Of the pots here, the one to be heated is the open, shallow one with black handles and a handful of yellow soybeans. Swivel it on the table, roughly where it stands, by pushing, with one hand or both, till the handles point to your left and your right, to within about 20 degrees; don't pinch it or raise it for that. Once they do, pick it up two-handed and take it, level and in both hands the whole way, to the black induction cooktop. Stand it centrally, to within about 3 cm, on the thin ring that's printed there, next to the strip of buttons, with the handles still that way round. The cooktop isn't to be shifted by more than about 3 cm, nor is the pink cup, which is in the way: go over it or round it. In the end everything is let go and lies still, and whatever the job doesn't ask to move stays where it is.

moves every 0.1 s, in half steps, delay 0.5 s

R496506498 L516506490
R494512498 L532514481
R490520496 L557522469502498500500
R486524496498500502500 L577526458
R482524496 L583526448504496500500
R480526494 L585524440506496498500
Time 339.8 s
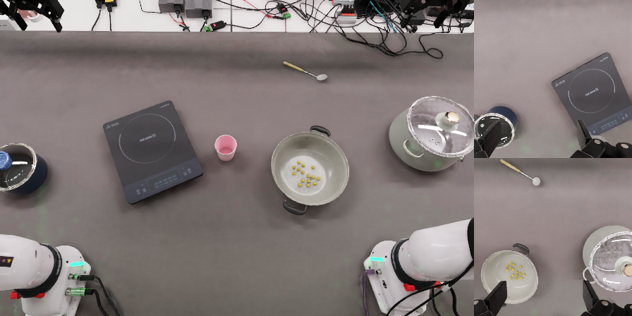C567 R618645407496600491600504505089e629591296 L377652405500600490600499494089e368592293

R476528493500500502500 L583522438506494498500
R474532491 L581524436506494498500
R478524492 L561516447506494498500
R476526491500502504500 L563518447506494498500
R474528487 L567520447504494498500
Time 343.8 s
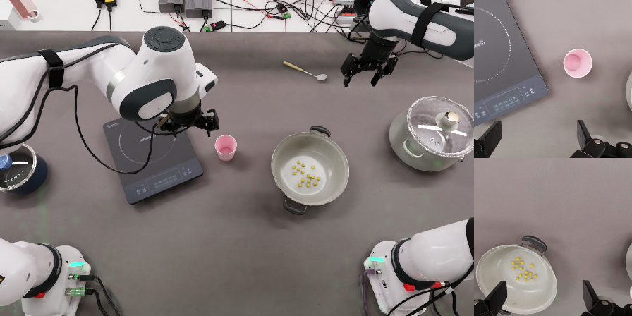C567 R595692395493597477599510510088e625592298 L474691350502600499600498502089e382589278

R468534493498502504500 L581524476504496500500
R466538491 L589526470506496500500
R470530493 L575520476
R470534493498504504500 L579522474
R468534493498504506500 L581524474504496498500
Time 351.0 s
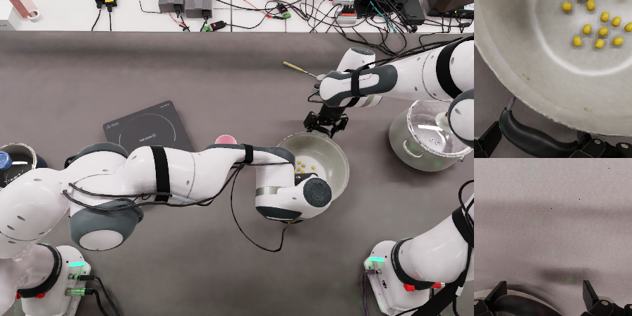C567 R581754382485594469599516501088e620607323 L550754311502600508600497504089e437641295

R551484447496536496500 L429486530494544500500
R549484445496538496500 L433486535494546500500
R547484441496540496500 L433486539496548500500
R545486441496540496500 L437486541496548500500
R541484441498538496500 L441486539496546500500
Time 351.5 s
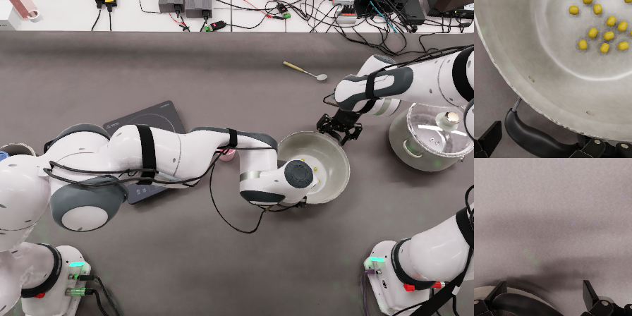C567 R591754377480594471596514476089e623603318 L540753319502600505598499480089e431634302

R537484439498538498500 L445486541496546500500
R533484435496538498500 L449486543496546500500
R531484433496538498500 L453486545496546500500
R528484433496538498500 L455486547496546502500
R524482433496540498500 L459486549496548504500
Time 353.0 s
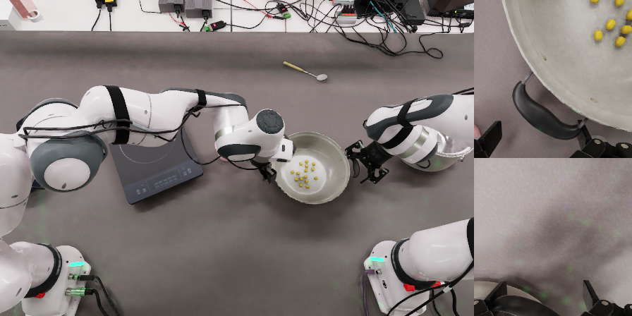C567 R606752347467593482558505419088e628592296 L521750348499600502561503421089e418631316

R508442508520446514500 L471438471496454500500
R504456504522446514500 L480456478496452502500
R502466498522446514500 L492472484494450502500
R500474494524448515500 L506484490496450500500
R494480490524450515500 L518490496496450500500
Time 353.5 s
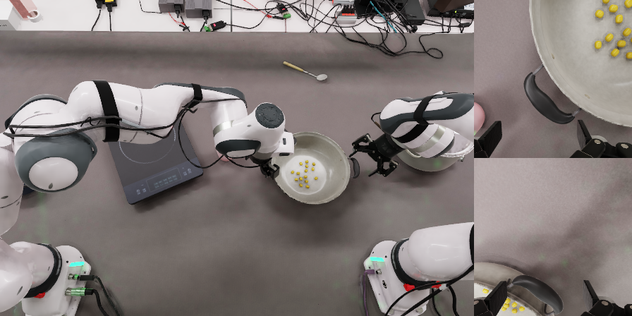C567 R609743350464592484569515430088e629589287 L521741347500600502573501432089e416626315

R488486486524450517500 L526496501496450500500
R478490486526452517500 L534504503494450500500
R472502483522454516500 L534522501494452498500
R468514485520456512500 L534538501494456498500
R468526487514462508500 L524550497492464498500
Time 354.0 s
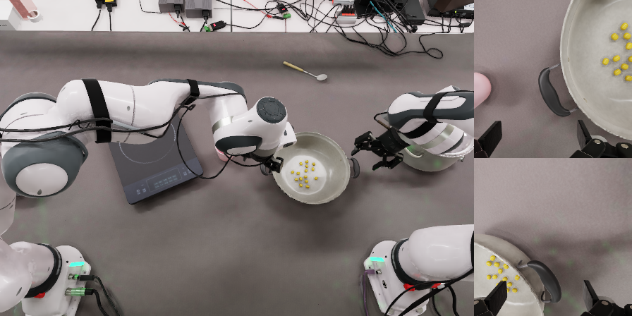C567 R609738351462591486585529456088e630588282 L521735346499600502590501457089e415622312

R472534491510470504500 L518552494492474498500
R476538493504476502500 L512546492492480498500
R480536498502482502500 L510534492494486496500
R482534500502484502500 L510524492494488496500
R484528506502486502500 L510518492496490494500
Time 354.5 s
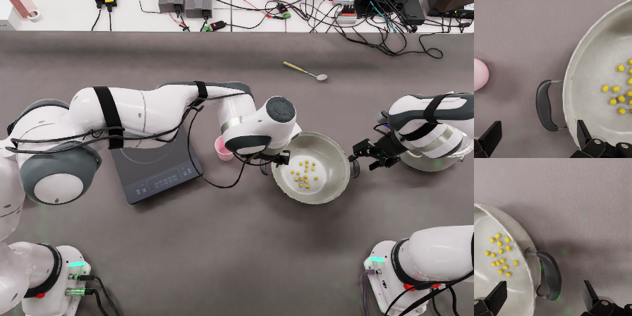C567 R606738349458590487590540484088e630588281 L526736348498600503599502485089e420626310

R484526508502486502500 L510516492496490494500
R482524510502486502500 L510516492496490494500
R480522512502488502500 L508518492494492496500
R482522514502488502500 L508518492494492496500
R484516514500490502500 L508512492494494496500
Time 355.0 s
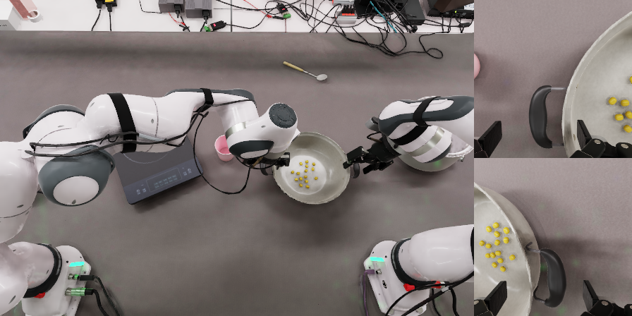C567 R603743346459590484591541494088e629589286 L527744348497600502600503496089e423631311

R488512516500492504500 L508508494496496494500
R490508516502492504500 L508502492496496494500
R490506516502494504500 L506500492496496494500
R490506514502494502500 L504500492496498496500
R490506514502494502500 L504500492496498496500
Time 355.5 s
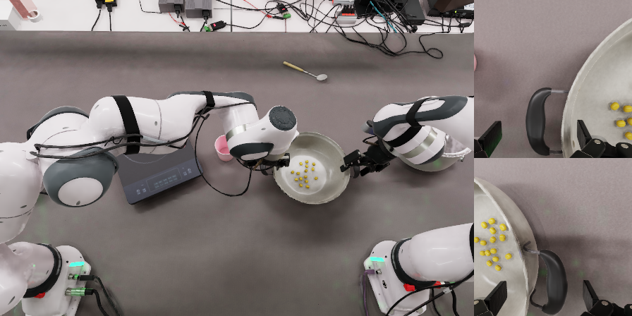C567 R601747345460590483591541498088e628590289 L527747348497600502600503500089e424633311

R490506514502494502500 L504500492496498496500
R490506514502494502500 L504500492494498496500
R490506514502494502500 L504500492494498496500
R490506514502494502500 L504500492494498496500
R492506512500494502500 L504500492494498496500
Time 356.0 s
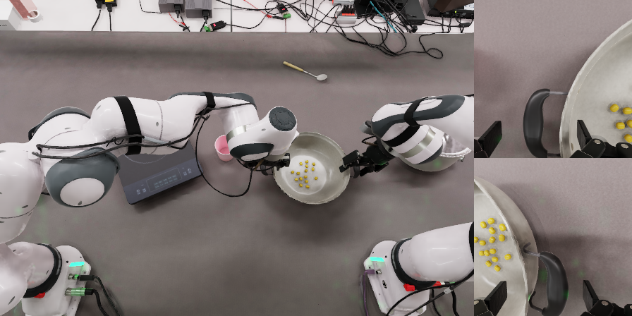C567 R601747345459590483591541499088e628590291 L528748348497600502600503501089e425633311

R494506510 L504500492494498496500
R498504506 L502500494
hold
hold
hold
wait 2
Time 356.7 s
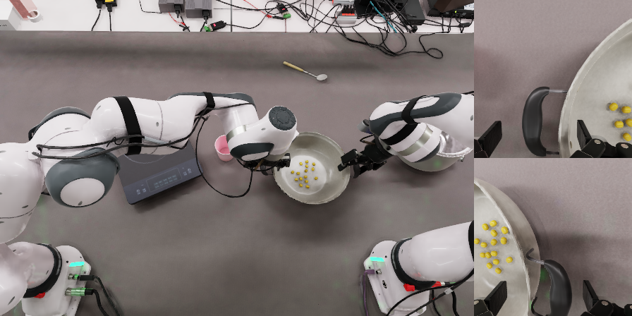C567 R600748346459590482591542501088e627591292 L528748348498600500600502502089e425633311

hold
L496500498
L496500498
L496500500
L496498500
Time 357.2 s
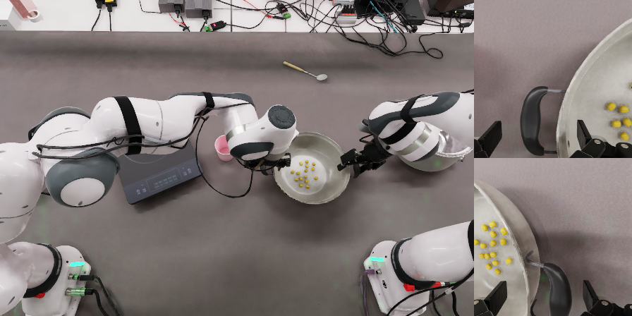C567 R600748347459590482591542501088e627591293 L529748347499600499600501503089e425633311

hold
R502498498500502502460 L498498498500502500460
R504498498500506500460 L502498498500506500460
R504500498500508500460 L504498498500508500460
R506500498500512500460 L506498498500510500460
R504500498500510500460 L500500498500506502460
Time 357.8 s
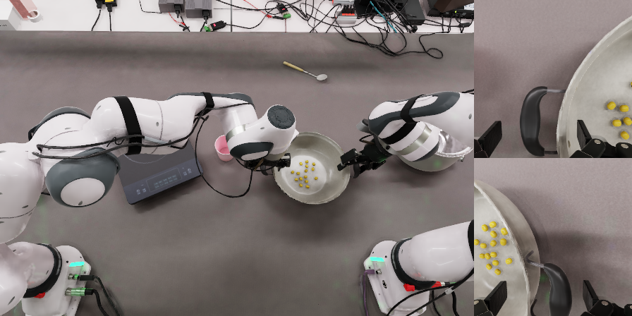C567 R600748347459590482591542502088e627591293 L529748347499600499600501502089e425633311

R506500498500510500460 L500500498500506502460
R506500498500508500460 L500500498500504502460
R506500498500508500460
R506480498500508500460 L500480498
R506460498500508500490 L500460498
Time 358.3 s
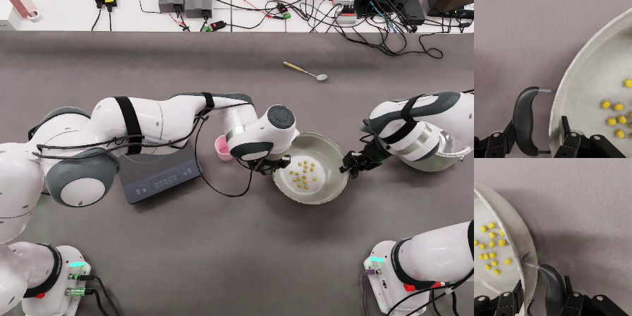C567 R600748347459589482591542500047e627591293 L530748348500600499600500499055e425633311

R504416498500508500490 L498416498
R502374500502506498490 L494374498
R482338504504506498490 L476338501
R464320505506506498490 L458318503
R466360501506506498490 L460360499
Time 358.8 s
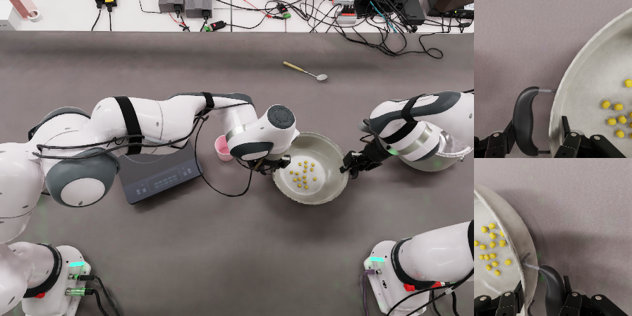C567 R600748347458589482591542499046e627591292 L530748348500600500600500498055e424633311

R440380505504504498490 L432382498
R416398508 L408404498
R398426512 L392430502
R388442520 L382444505
R385458521 L378458507
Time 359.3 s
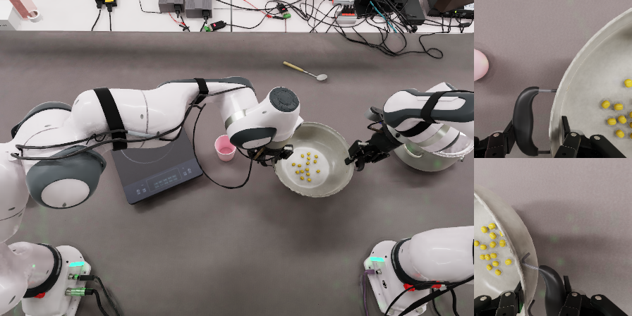C567 R598730348457588482590543498046e629588276 L528729350500600500600500498055e420625309

R410472514 L402470502
R410484516 L402478502
R406494520 L400486504504500504490
R395498526502498500490 L388490510
R407498524 L402490508
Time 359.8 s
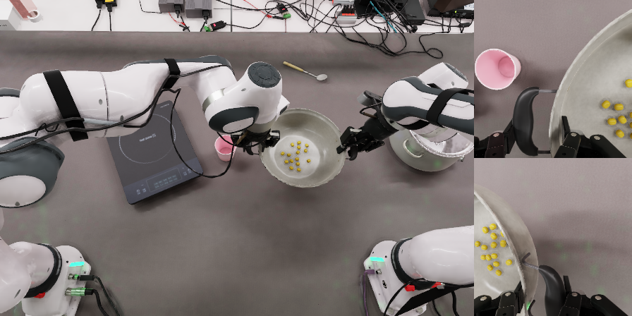C567 R585715351458589483590543497045e629588264 L515715352501600498600499498055e409612306

R403496526 L398488510
R399496526 L394486510
R391496526 L386486511
R406496520 L402486508504502504490
R401496522 L398486508504502504490
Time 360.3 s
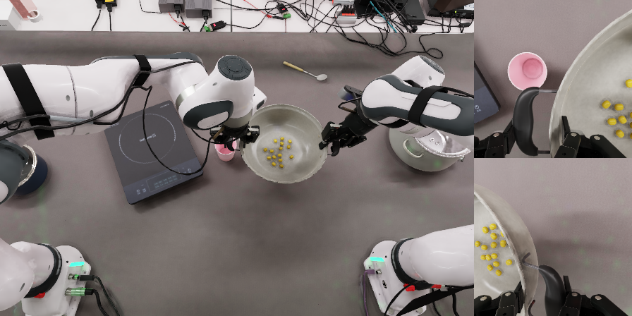C567 R571712353458589483591542498045e627588267 L500713354501600498600499498055e400604302

R399496522 L394486508504500504490
R391496524 L386486511504502504490
R407496522 L402484508504502504490
R403494524 L400484510504500504490
R403494526 L398484510504500504490
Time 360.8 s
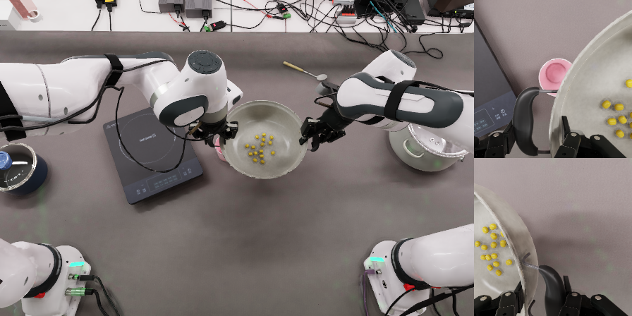C567 R556712356459589483591542498045e624588276 L486713357502600498600498499055e393598298

R395494528502498500490 L392486512506500504490
R413492526 L408486510506500504490
R407494526 L404486510506500504490
R403494526 L400486510
R395492526 L392486512
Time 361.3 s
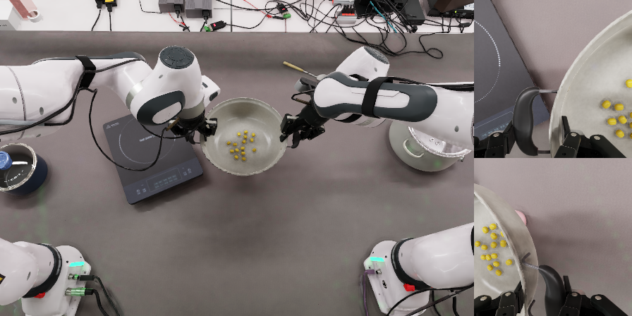C567 R541713359458589483591542498045e620589284 L471713360501600497600499499055e387594292

R411492522 L406486508
R407494522 L402486508
R403494524 L400486508
R395494526 L392486512
R411494522 L408486508
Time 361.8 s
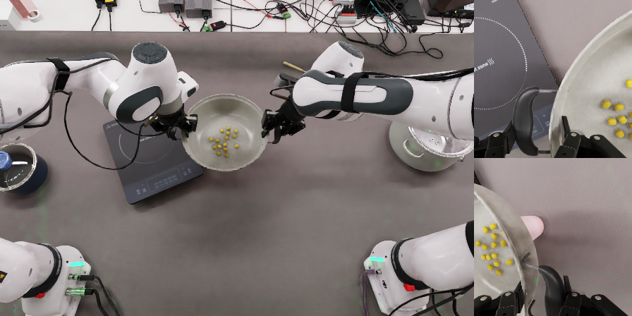C567 R526713363458589482590543499045e615592293 L456713363501600498600499500055e382591287

R407494522 L404486508504500504490
R405494524 L402486508
R395494526502500498490 L392486510
R412494520 L408486506
R407494522 L404486504
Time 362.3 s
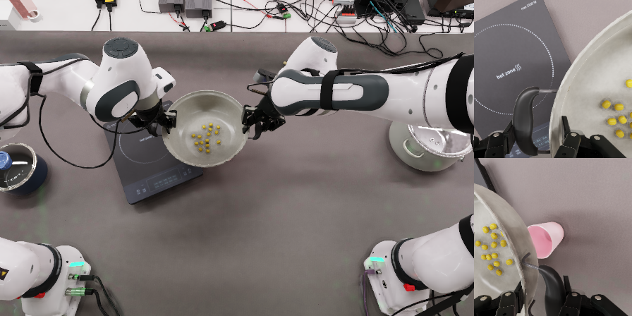C567 R511713366458589482590543499045e610596301 L441713366501600498600499501055e378589282

R405494522 L402486506
R399492526 L396484508
R415490522500498498490 L412484504
R413492522 L410486504
R409494524 L406488506
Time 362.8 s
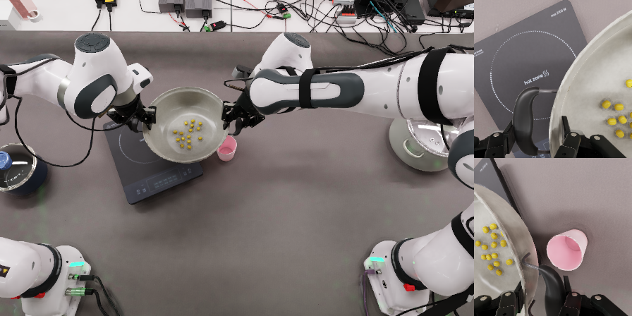C567 R497713369458589482590543500045e603602309 L426713369501600498600499501055e375588278

R399494526 L396488510
R416494520 L412486506
R411498522 L408492506
R409504524 L406496508504500504490
R413504524 L410498508
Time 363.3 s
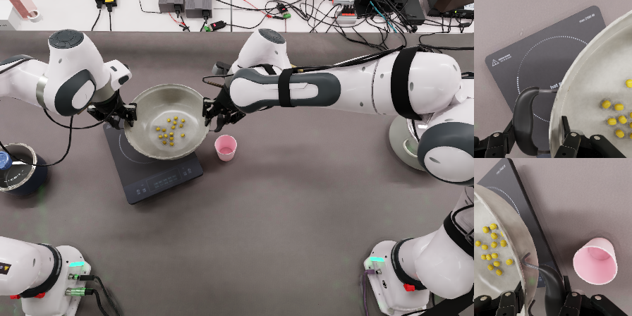C567 R481713373458589482590543501045e595610315 L411713372501600498600499502055e372588276

R411516524 L408510508504502504490
R413528522 L410520508504502504490
R434550519 L430544506504502506490
R454566517 L450560505504502506490
R474556513 L470552503502504506490
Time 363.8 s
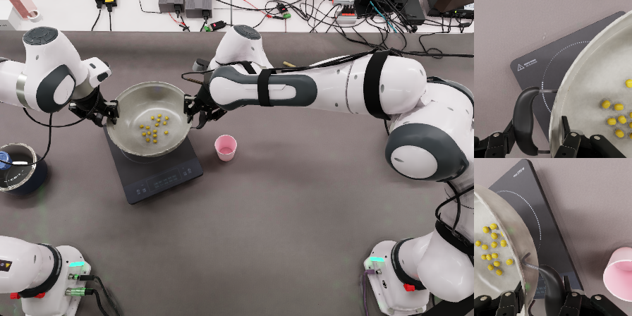C567 R468715376458589481590543501045e587619320 L398714374501600498600499502055e370588276

R488552514 L482550506502504506490
R492544514 L488542506502504506490
R492532512504502496490 L488528506502504506490
R492528510504502498490 L488524504502504506490
R492526510504502498490 L488522504502504508490
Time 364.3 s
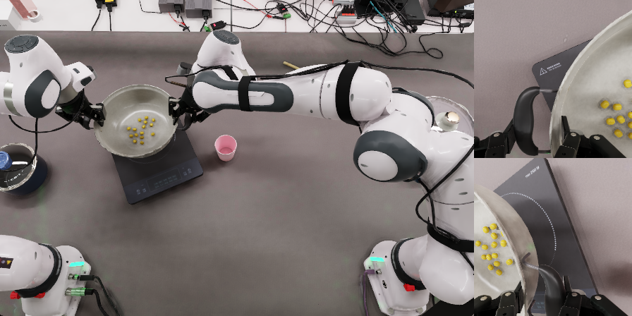C567 R456722377458588480590543502045e579631323 L386721375502600499600498504054e369588278

R492520508506504498490 L488514504502506508490
R492518508506504498490 L488514502502506508490
R492516508506502498490 L488512502502504508490
R492512506504502498490 L488508500502504506490
R492512506504502498490 L488508500502504506490
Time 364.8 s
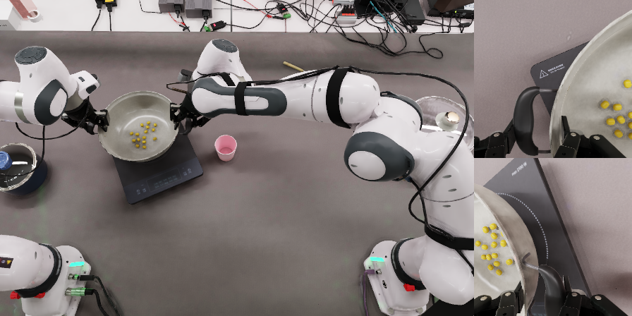C567 R456730378458589479590543502045e577637325 L386730375503600499600497504054e369589285

R492512506504502498490 L488508500502504506490
R492514506504502498490 L488510500502504506490
R492514508504502498490 L488510500502504506490
R492510508506502498490 L488506500502504506490
R492508508506502498490 L488504500502504506490
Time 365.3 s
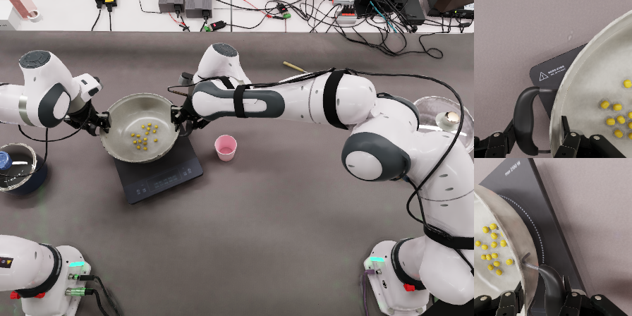C567 R456734378458588479590543501045e577638325 L386733376502600499600498504054e370590288

R492508508506502498490 L488504500502504506490
R492508508506502498490 L488504500502504506490
R492508508506502498490 L488504500502504506490
R492508508506502498490 L488504500502504506490
R492508508506502498490 L488504500502504506490
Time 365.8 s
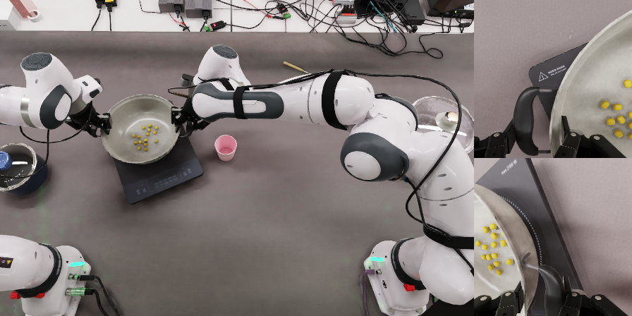C567 R456735378458589479590543502045e576639325 L386735376503600499600497504054e370590289

R492508508506502498490 L488504500502504506490
R492508508506502498490 L488504500502504506490
R492508508506502498490 L488504500502504506490
R492508508506502498490 L488504500502504506490
R492508508 L488502500502504506490
R492508508 L488502500502504506490
R492508508 L488502500502504506490
R492508508504502498540 L488502500502504506535
R492508508504502498540 L488502500502504506535
R492508508504502498540 L488502500502504506535
R490504506502504500536 L490502500500502506526
R488498502500504502523 L496502496500500504513
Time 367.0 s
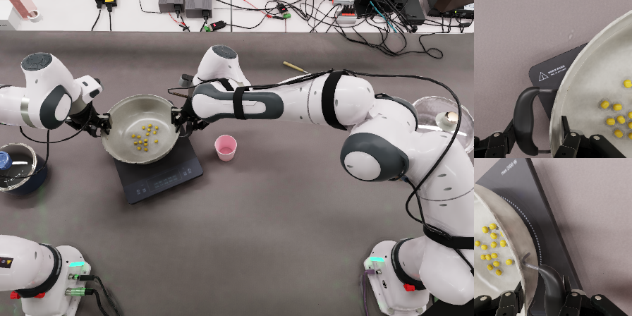C567 R456736378459589480590543502045e576639325 L386735376503600499600498504054e370590289

R488494502500504502509 L500502496
R490494500 L504502496
R492494500 L504502496
R492494500 L504502496
R492494500 L504502498
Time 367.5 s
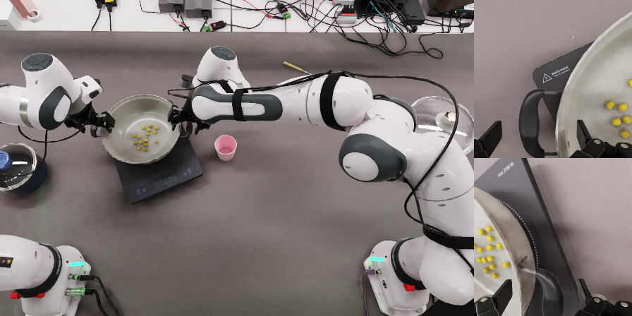C567 R456737379460590481591541503084e576640325 L384735376500600500600500501088e370590289

R492494500 L504500498
R492494500
R494494500
R494496500
R496496500
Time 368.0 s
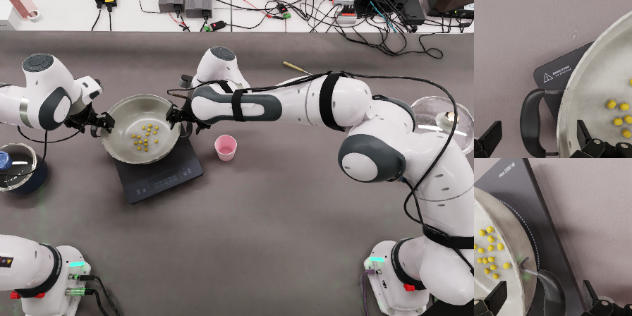C567 R456737379460590481591541503088e576640325 L384735376499600500600501500088e370590289

R504484502 L500486500
R510472506 L500472500
R522448510 L500442500
R536424513 L500412500
R550404513 L500388498
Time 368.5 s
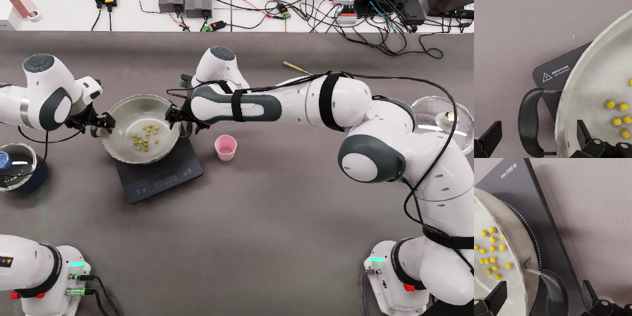C567 R455737379459589482591542502088e576640325 L384735376499600500600501501088e370590289

R562394507 L500374496
R564408497494498496500 L502388492
R560426489494498496500 L504408490
R546454479494498496500 L506440490
R535478475494498498500 L508466490
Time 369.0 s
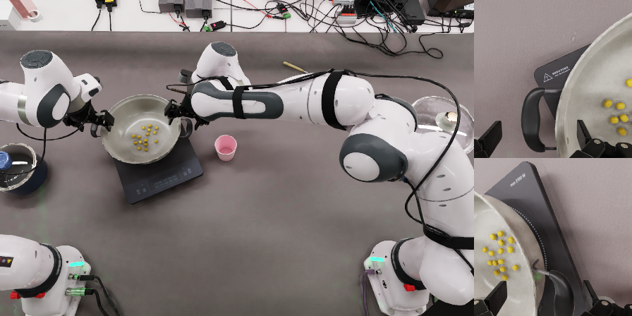C567 R455732382458589484590543502088e576638325 L384731376499600500600501501088e369590286

R527492471492498498500 L510482492496500496500
R525496473492498498500 L510488492496500496500
R523494474492498498500 L510488494496500496500
R523490476494498500500 L510488494496500494500
R520490478494498500500 L510488494496500494500
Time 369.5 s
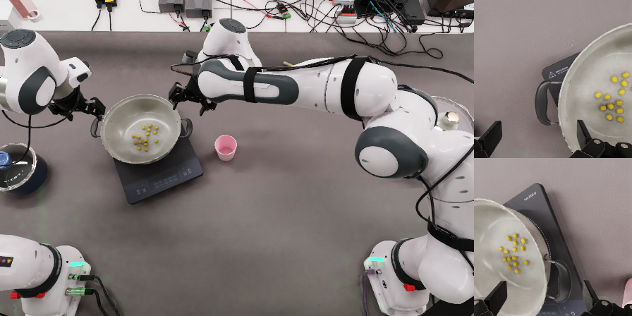C567 R461718386458590485590543502088e581631324 L383715377497600501600503502088e369587274

R520490478494498500500 L512488494496500494500
R520488478494498500500 L512488494496500494500
R520488478494498500500 L512488494496500494500
R520488478494498500500 L512488494496500494500
R520488478494498500500 L512488494496500494500
R520488478494498500500 L510488496
R520490478494498500500 L508488498
R516494480494498500500 L506492498
R512498482 L502494498
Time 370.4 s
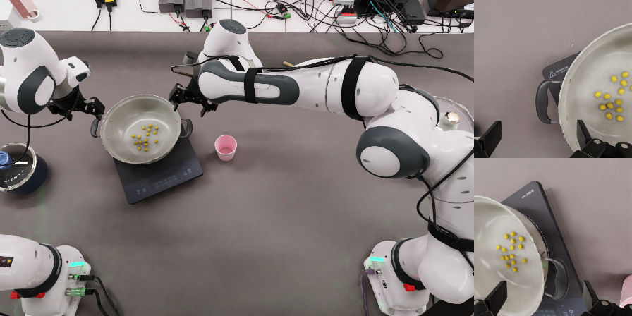C567 R462718385459590485591542502088e581630324 L383715376497600501600503502088e369587274

R506504486
R502506488
R500506490
R500504490
R500504490
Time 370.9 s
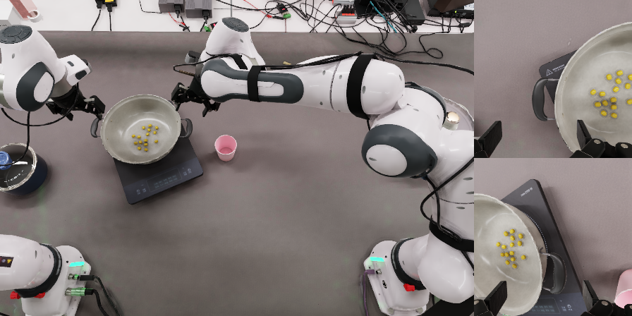C567 R464716384459590484591542502088e583628324 L384713376500600500600500503088e369587273

R500504490
R500504492
R500504492
R500504492
R500504492
R500504492
R500504492
R500504492
R500502494
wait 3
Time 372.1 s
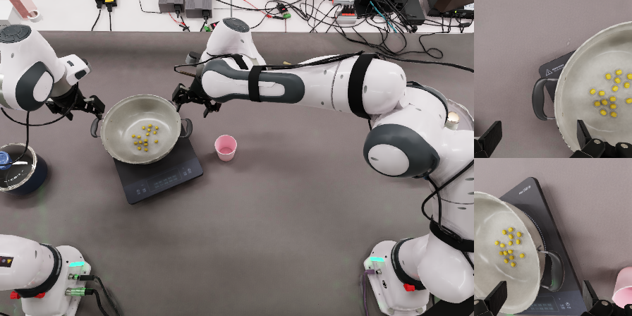C567 R464717384459590483591541502088e583627323 L384713376500600500600500502088e369587273

hold
hold
hold
hold
hold
hold
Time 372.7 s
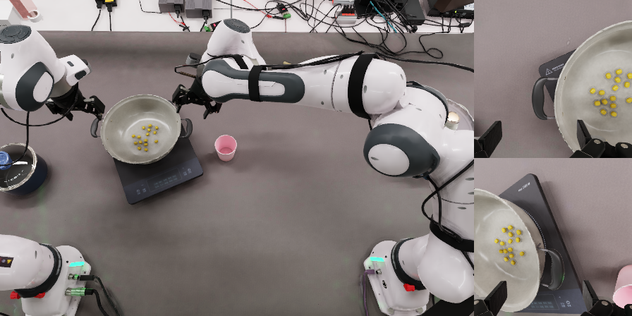C567 R464717383459589482591542502088e583627323 L384713376500600500600500502088e368587273

hold
hold
hold
hold
hold
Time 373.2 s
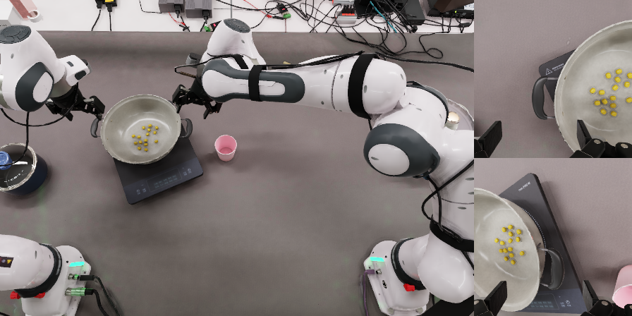C567 R464717383459589482591542502088e583627323 L384713376500600500600500502088e368587273

hold
hold
hold
hold
hold
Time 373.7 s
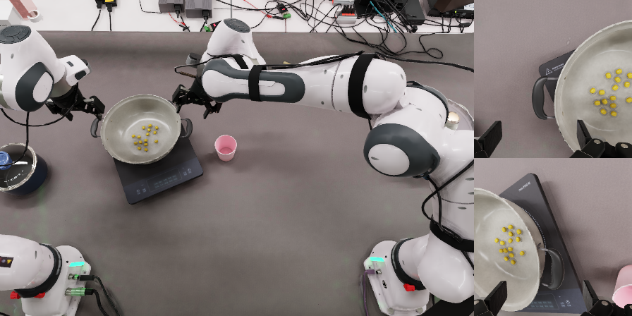C567 R464717383459589482591542502088e583627323 L384713375500600500600500502088e368587273

done
